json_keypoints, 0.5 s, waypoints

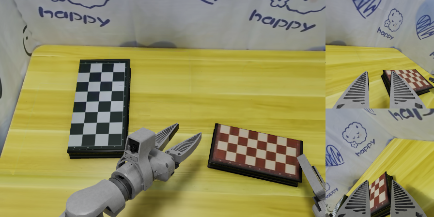R 339 -378 74, 94 14 -29, -14 -64 -75, 60. L 407 -65 108, 72 -58 -38, -50 -81 31, 61. Camera 35 -16 861, 51 2 -86, 3 -100 0
{"right": {"points": [226.0, -395.4, 109.5, 345.0, -352.4, 104.4, 333.9, -404.0, 43.9]}, "left": {"points": [321.0, 4.7, 154.2, 386.7, -98.1, 120.5, 426.9, -32.4, 95.6]}}

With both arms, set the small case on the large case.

{"right": {"points": [227.4, -395.4, 105.7, 346.3, -352.5, 100.6, 335.4, -403.8, 40.5]}, "left": {"points": [291.8, -52.1, 125.2, 371.8, -148.2, 105.9, 386.7, -91.2, 51.1]}}
